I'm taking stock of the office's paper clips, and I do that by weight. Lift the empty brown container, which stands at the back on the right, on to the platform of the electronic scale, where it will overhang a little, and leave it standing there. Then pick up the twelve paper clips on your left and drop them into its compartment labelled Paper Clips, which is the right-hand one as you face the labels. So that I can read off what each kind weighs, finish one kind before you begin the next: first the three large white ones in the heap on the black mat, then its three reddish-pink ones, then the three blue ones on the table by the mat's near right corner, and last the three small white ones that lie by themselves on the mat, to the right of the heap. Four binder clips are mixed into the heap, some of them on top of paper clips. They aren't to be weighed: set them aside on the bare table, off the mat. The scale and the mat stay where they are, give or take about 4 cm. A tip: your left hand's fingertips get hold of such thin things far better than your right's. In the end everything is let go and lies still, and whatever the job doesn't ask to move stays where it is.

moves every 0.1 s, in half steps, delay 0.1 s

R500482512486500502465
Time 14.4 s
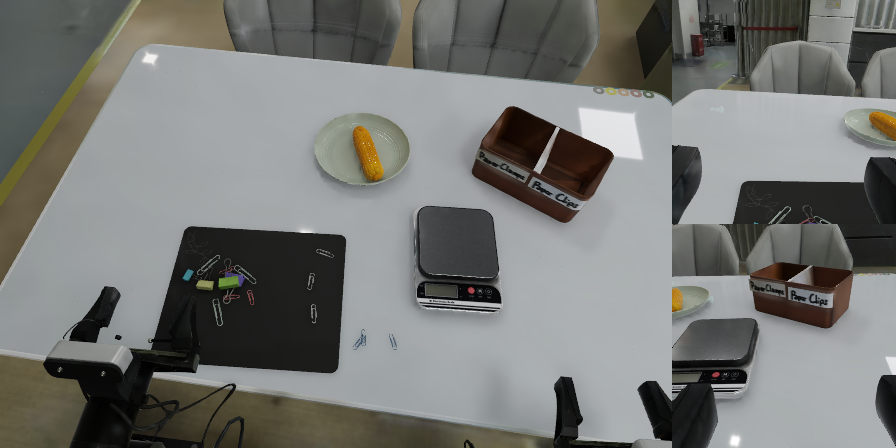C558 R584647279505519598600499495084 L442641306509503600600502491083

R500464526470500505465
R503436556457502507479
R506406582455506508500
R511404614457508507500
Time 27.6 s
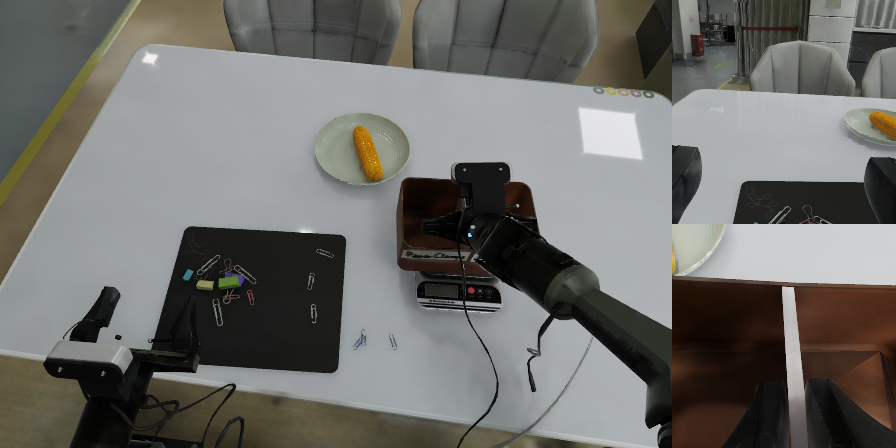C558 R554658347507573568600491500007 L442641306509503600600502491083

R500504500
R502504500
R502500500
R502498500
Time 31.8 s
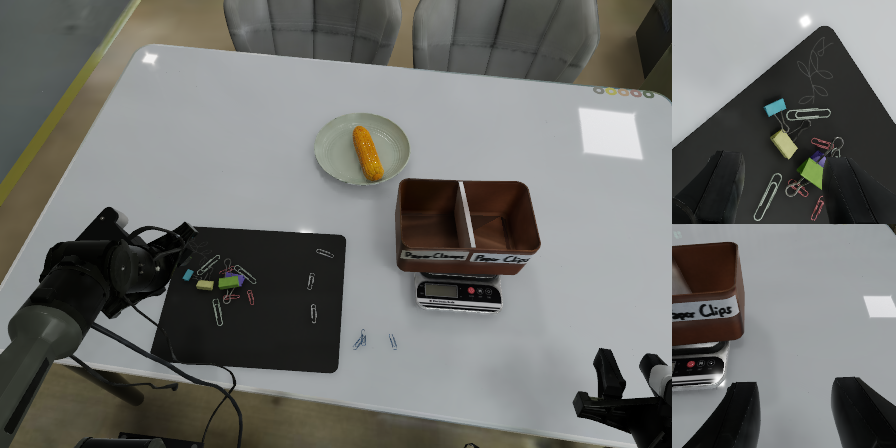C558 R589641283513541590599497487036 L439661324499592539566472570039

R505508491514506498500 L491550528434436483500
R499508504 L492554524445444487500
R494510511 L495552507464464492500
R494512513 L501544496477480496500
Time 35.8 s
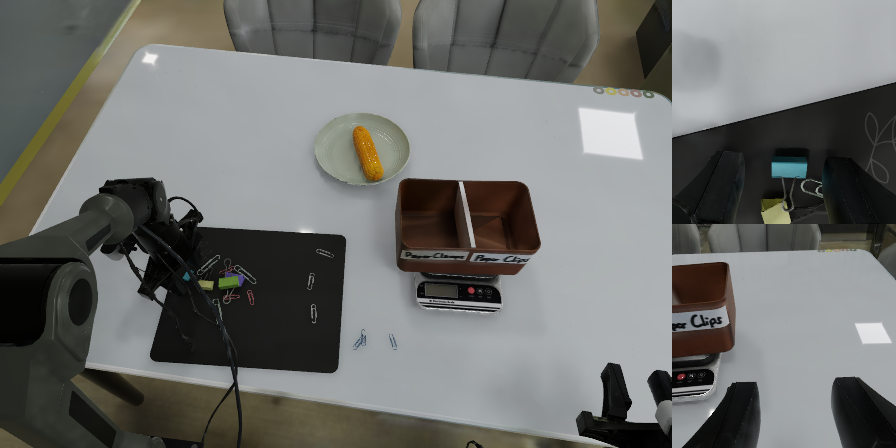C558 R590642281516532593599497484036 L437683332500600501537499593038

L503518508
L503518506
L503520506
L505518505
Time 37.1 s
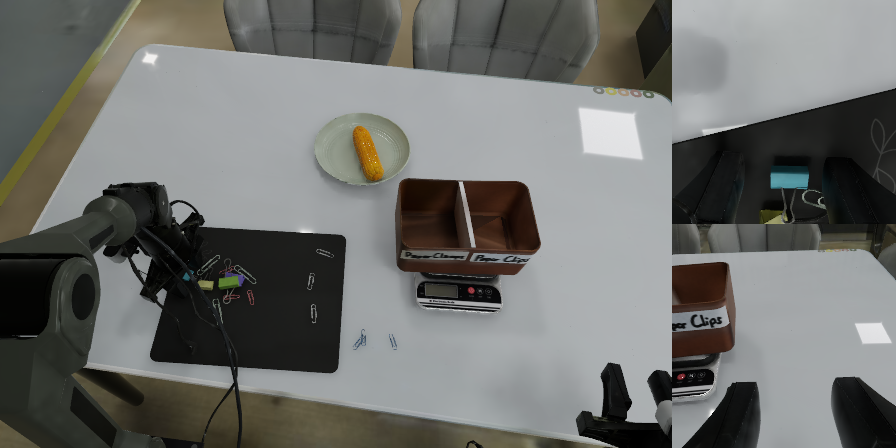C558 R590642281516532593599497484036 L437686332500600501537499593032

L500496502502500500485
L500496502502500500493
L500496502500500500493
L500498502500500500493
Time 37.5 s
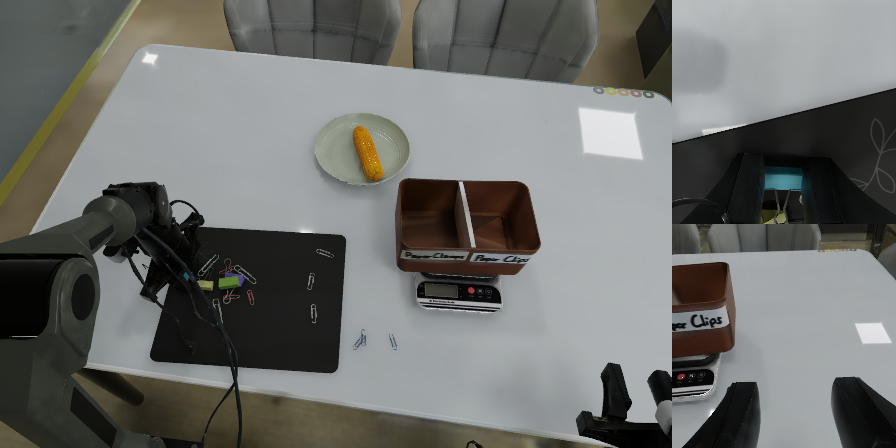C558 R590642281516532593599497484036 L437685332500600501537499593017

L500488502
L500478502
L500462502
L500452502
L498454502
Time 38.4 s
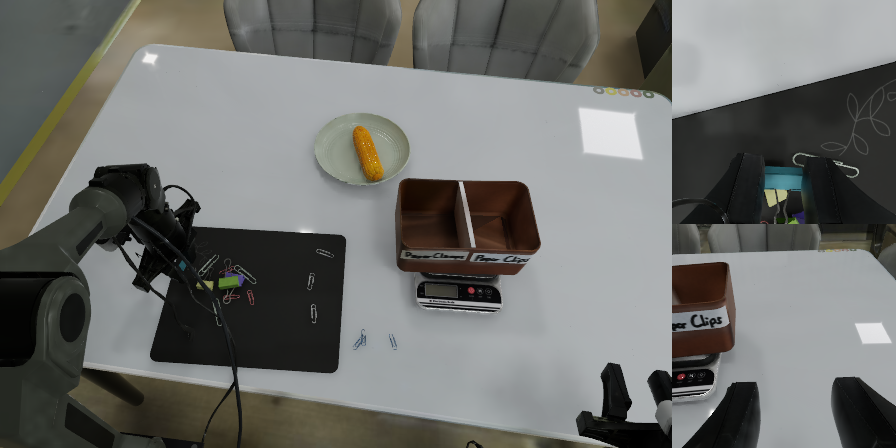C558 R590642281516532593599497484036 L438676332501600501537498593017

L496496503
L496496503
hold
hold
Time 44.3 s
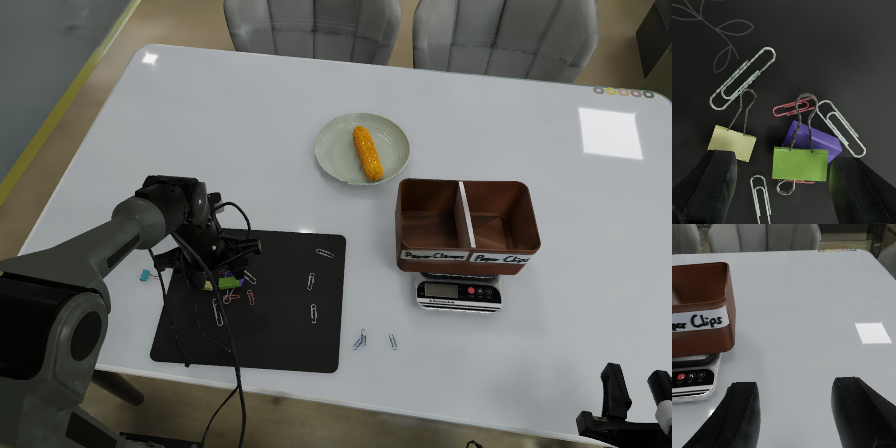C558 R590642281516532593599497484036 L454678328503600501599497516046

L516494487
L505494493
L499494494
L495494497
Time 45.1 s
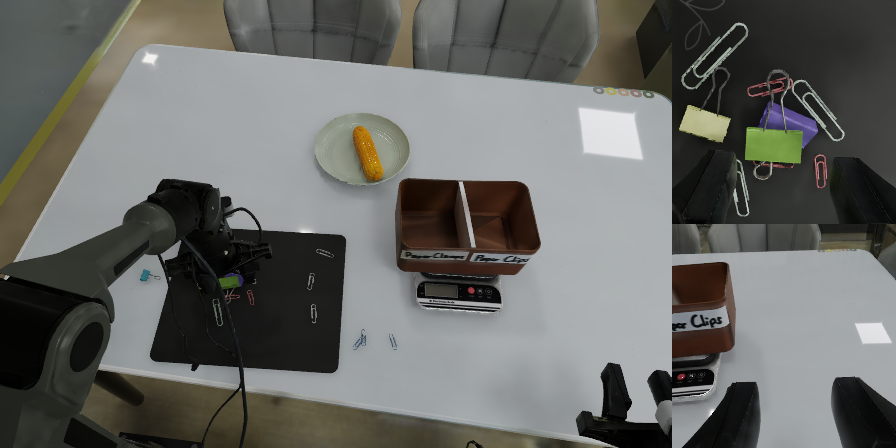C558 R590642281516532593599497484036 L457678326503600501598497517046

L495498497
hold
hold
hold
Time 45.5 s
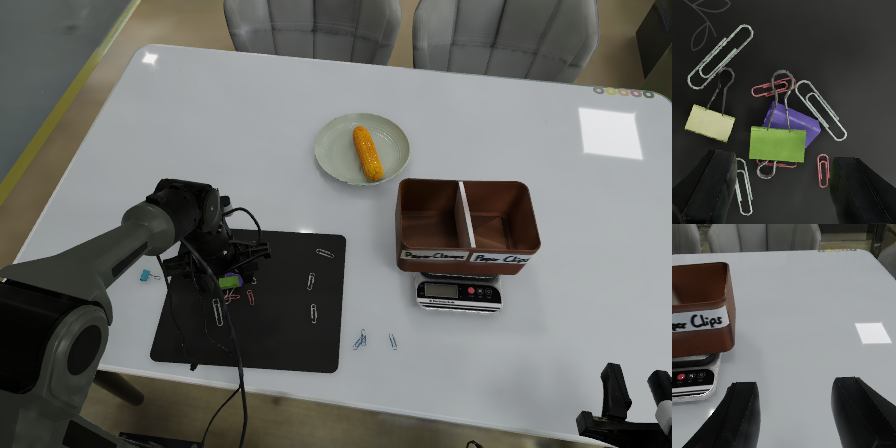C558 R590642281516532593599497484036 L457677326502600501598497517046

hold
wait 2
L498510500
L496518499498498498500
L496526501
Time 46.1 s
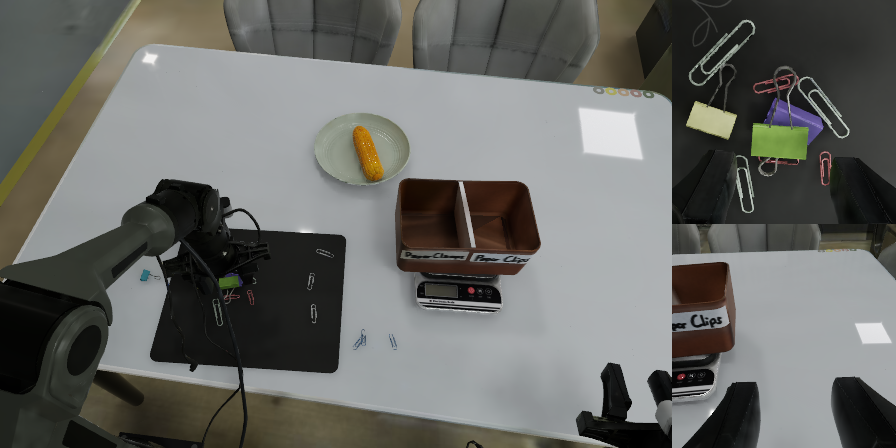C558 R590642281516532593599497484036 L457678325502600500598498517046

L499530504
L501528506
L501522508
L501514508502500498476
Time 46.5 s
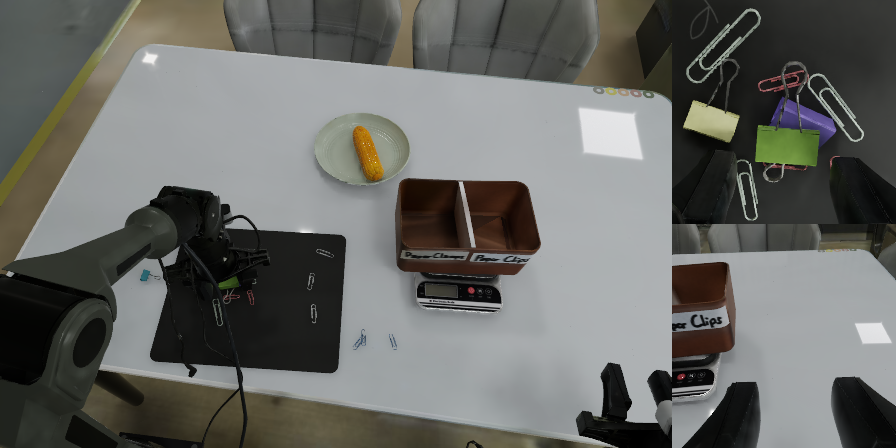C558 R590642281516532593599497484036 L456681324502600499598499517046

L503510508502500498476
L503508506502500498487
L503508506502500498493
L503508506502500498493
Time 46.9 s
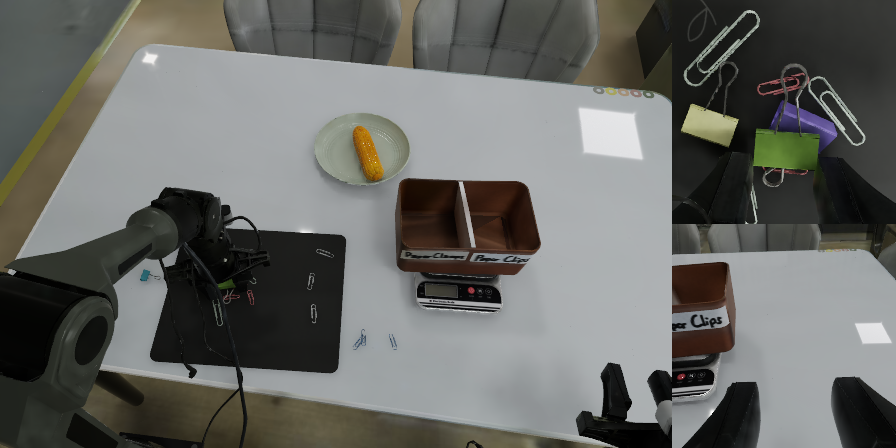C558 R590642281516532593599497484036 L456682324502600499599499517030

L503508506502500498493
L501498504502500500504
L501488504502500500490
L501470504
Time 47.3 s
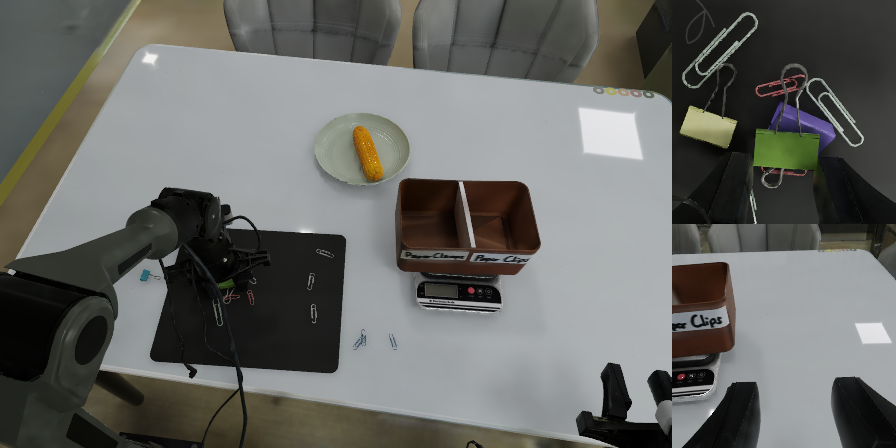C558 R590642281516532593599497484036 L456682325502600499599498517030

L501454504500500500504
L501446504
L500450500500498500490
L498464500
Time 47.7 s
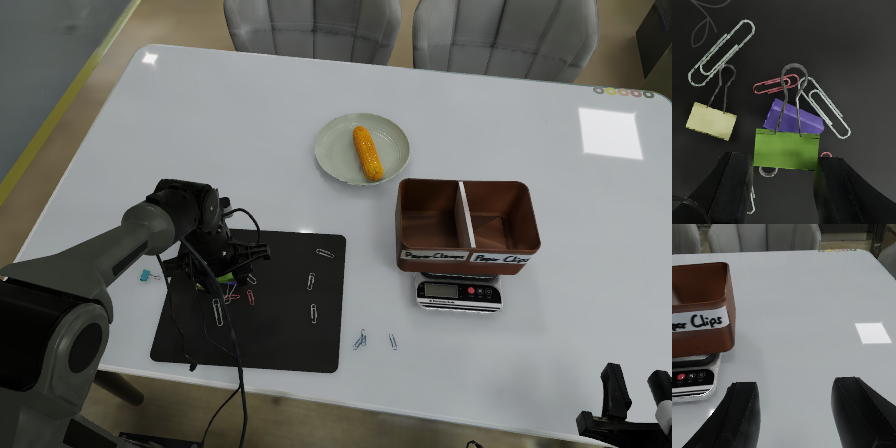C558 R590642281516532593599497484036 L457677325502600500599498517030

L498476500500498500504
L498484500
L498486500502498500490
L498486500
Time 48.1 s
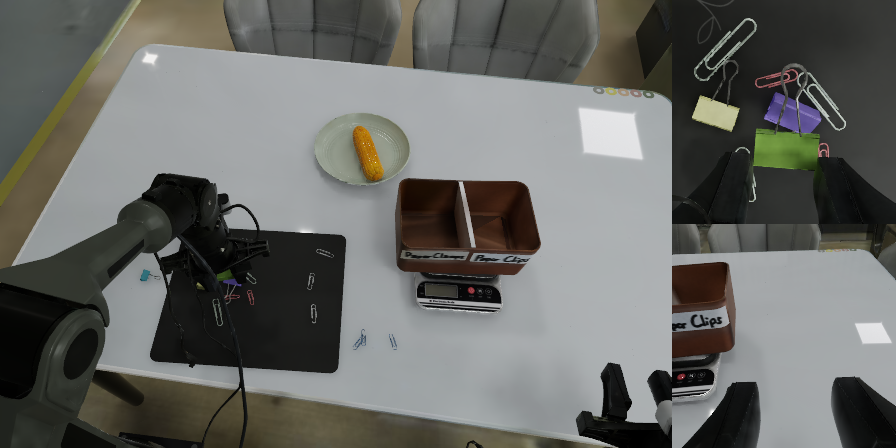C558 R590642281516532593599497484036 L457675325503600499599498517030

L498486500502498500504
L498490500
L498494500500500500490
L500496502
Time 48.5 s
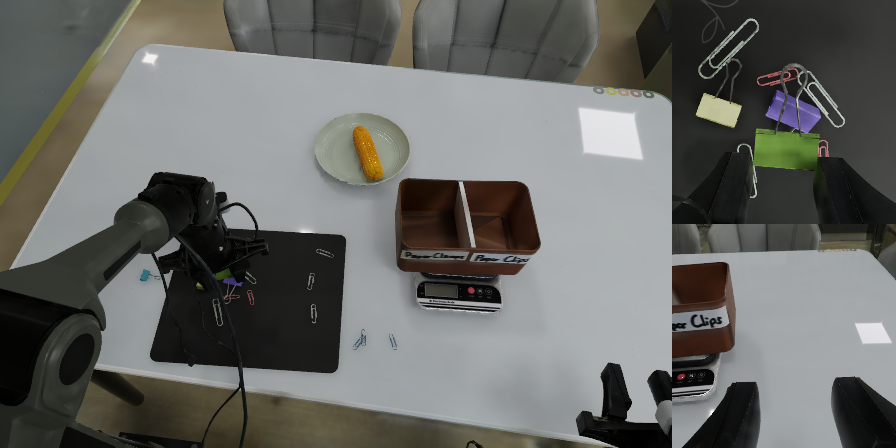C558 R590642281516532593599497484036 L456674325503600500598497517029

L500498502500500500504
hold
L500500500500500500490
hold
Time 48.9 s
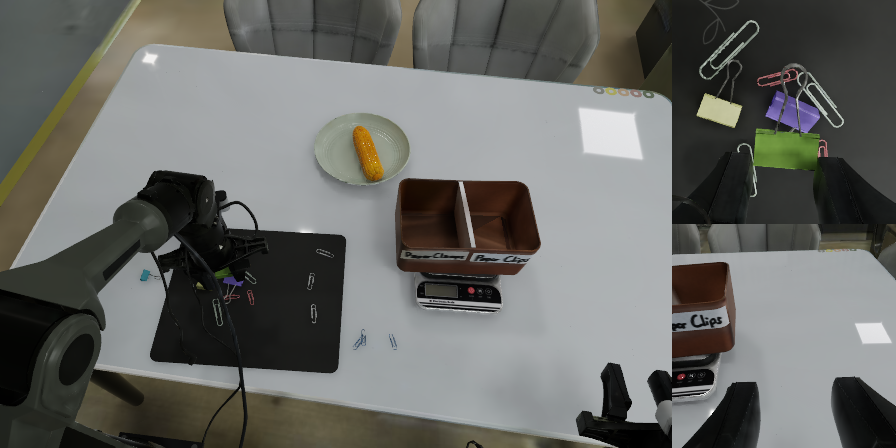C558 R590642281516532593599497484036 L456673326503600500598497517029

L473500495500490500504
L445502489500478502500
L405504476498460502490
L377508468498448500490
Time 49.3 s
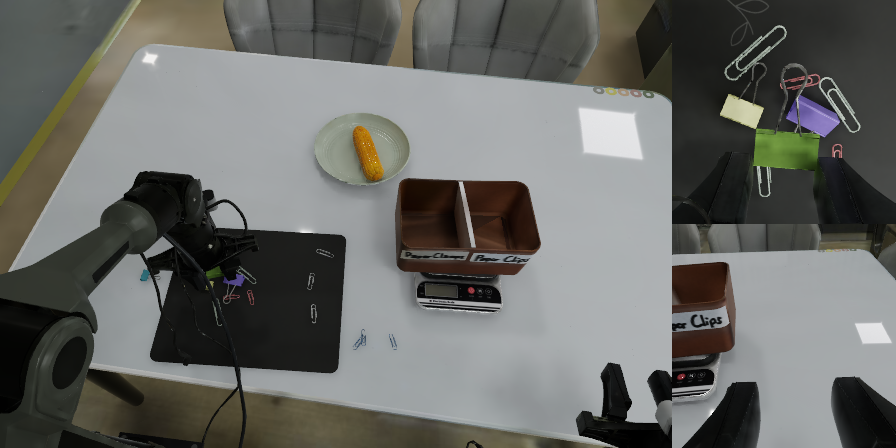C558 R590642281516532593599497484036 L453673325503600501597497522030

L360510465500442500504
L358512465500440502500
L390534474500456502490
L420552483500470502490
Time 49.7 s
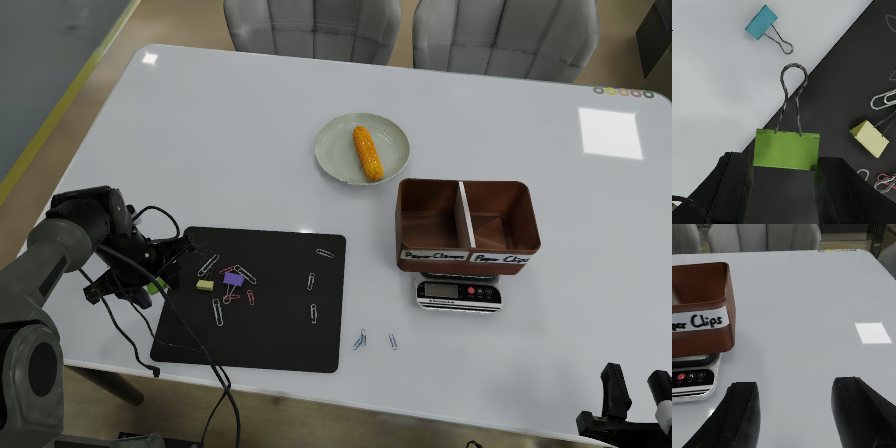C558 R590642281516532593599497484036 L429673319503600500583498556030

L458562491500486502504
L479564495
L493552497498500500490
L496540499
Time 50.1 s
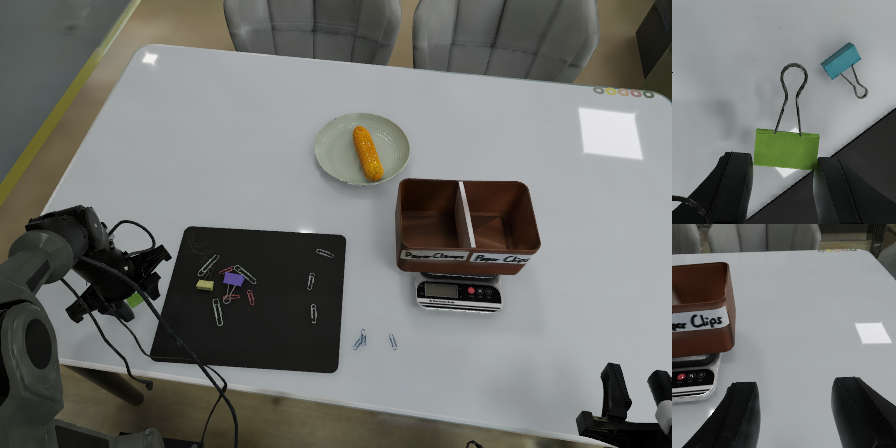C558 R590642281516532593599497484036 L422680318502600501576498565030

L498526498500502500514
L500518498500502500513
L502514498498502500508
L502514498
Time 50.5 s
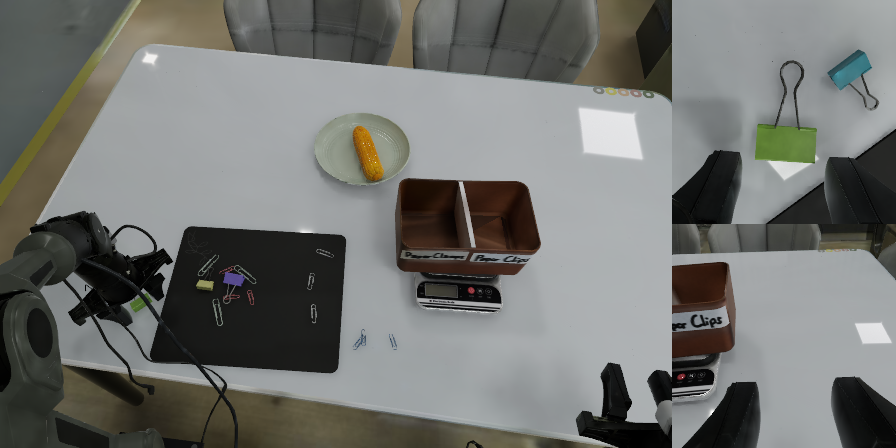C558 R590642281516532593599497484036 L421683318501600502576498565041

L501514496
L501514496
L502510498
L502506498
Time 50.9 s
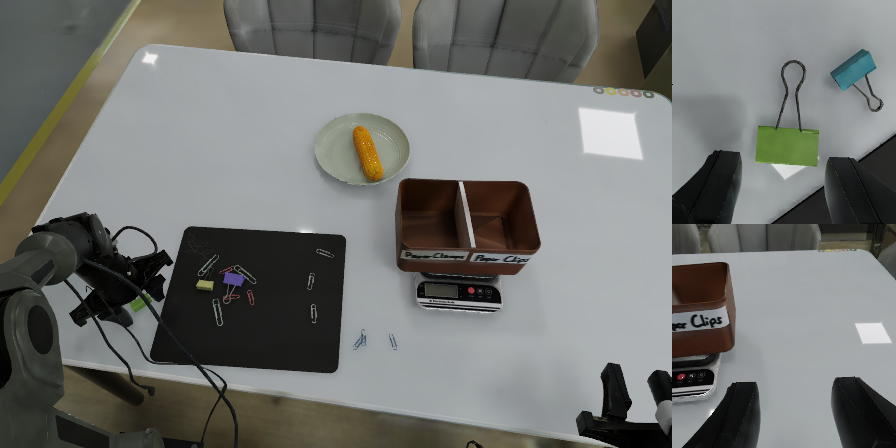C558 R590642281516532593599497484036 L421684317502600501576498565041

hold
hold
hold
hold
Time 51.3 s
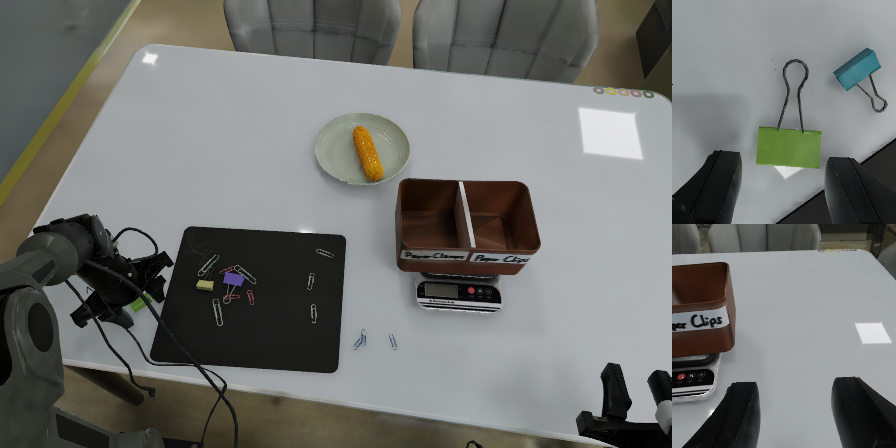C558 R590642281516532593599497484036 L421684317502600501576498565041

L503470504502504500500
L503440508502506500500
L538434520502540500500
L573440526502570500500
L598460526500594500500
L606470527500600500500
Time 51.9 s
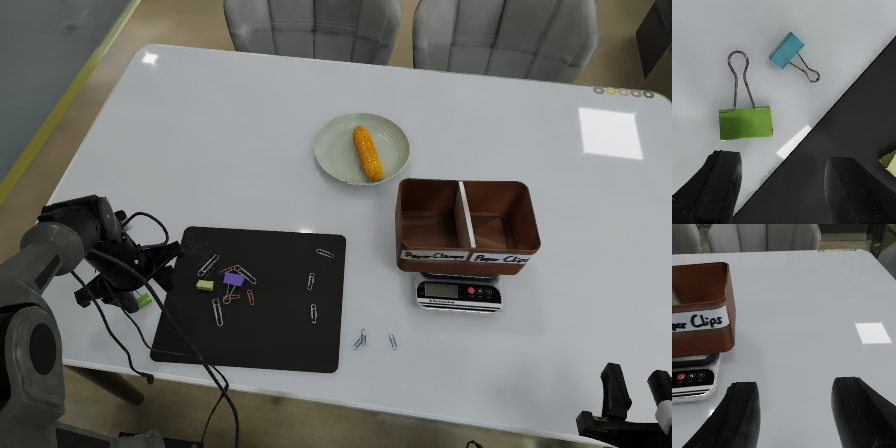C558 R590642281516532593599497484036 L428677321502600502589497545041

L595488522500590500500
L582506518500578500500
L552522509498550500500
L530530507500526500500
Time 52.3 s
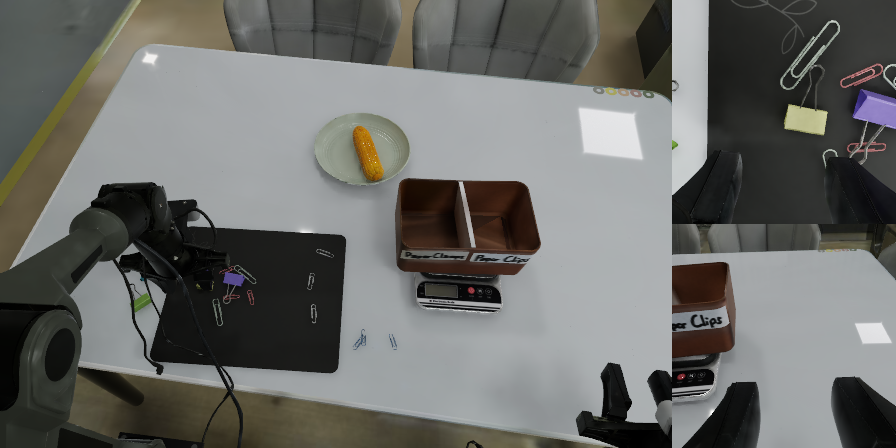C558 R590642281516532593599497484036 L443676323503600499600497497041

L512518508502510500500
L505508505
L504500501
L504498501
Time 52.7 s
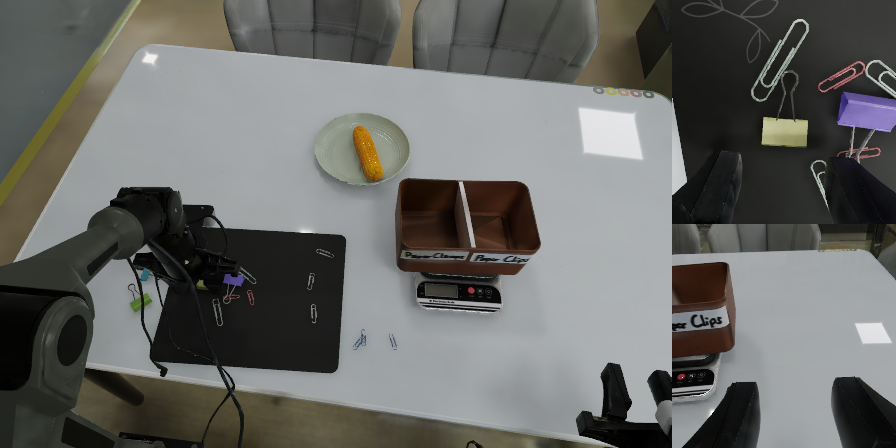C558 R590642281516532593599497484036 L445680324502600498599498489041

L504498501
L502498502
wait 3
L502504510502518498500
L501508518502536500500
L499518518502534500500
L499524516502522500500
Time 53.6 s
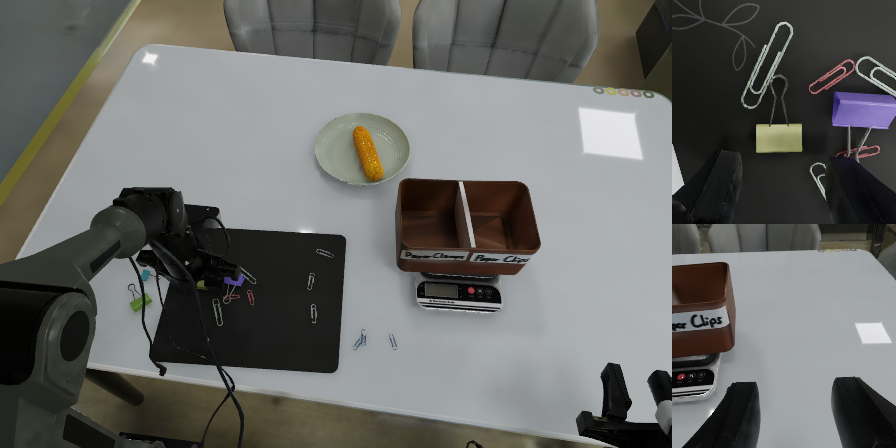C558 R590642281516532593599497484036 L445681325503600498597497477041

L498522511502508500500
L499518506
L498512502500500500475
L498506500500500500475
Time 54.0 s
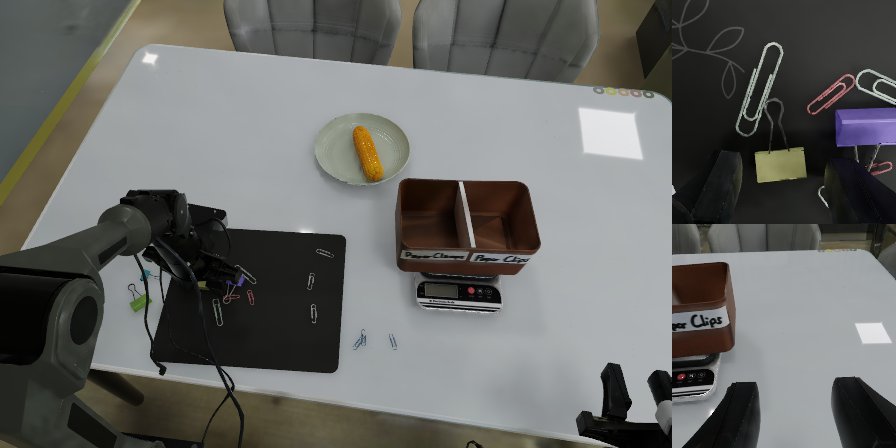C558 R590642281516532593599497484036 L445684326503600499595497470035

L500502500500500500487
L500502498500498500492
L498502498500498500492
L498502498500498500492
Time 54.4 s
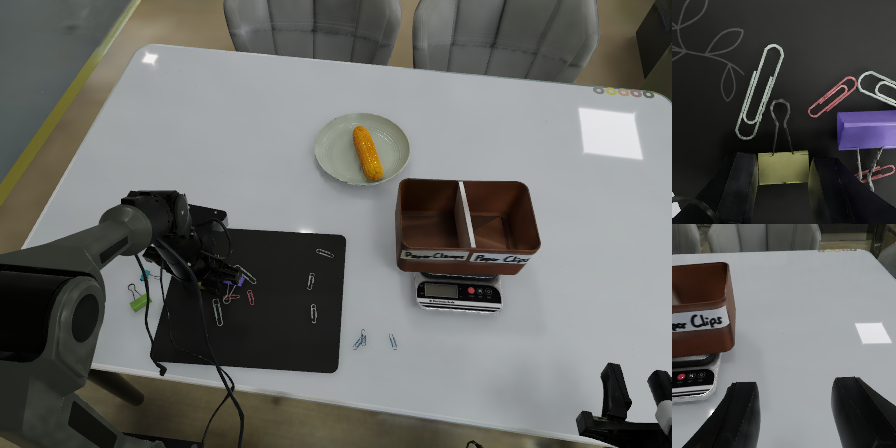C558 R590642281516532593599497484036 L445684327503600499595497470025

L500492498
L500480498
L498464498
L498448500
L498446500
L498452500
L496468501
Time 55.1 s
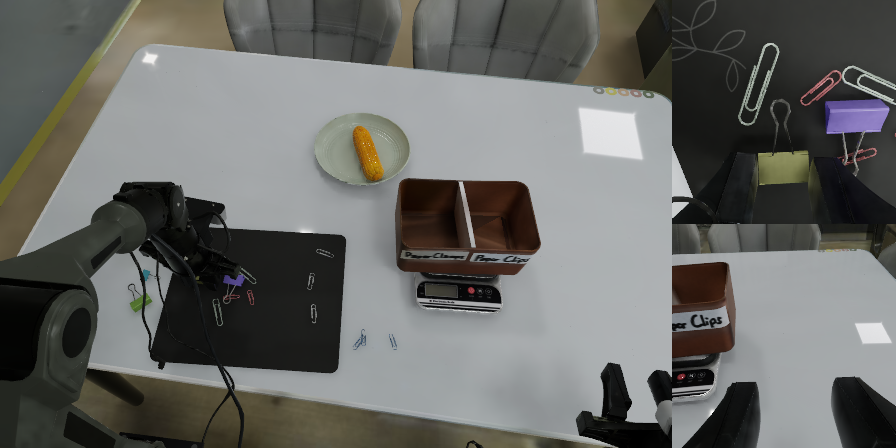C558 R590642281516532593599497484036 L446679327503600500595497470025

L496478501
L496486501
L496488501
L494488503
